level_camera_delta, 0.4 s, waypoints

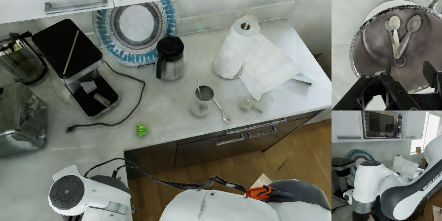R -288 799 55, -24 97 0, -20 -5 -98, 52. Camera 930, 0 89 46, 100 1 0

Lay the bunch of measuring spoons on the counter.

R468610501499502500501
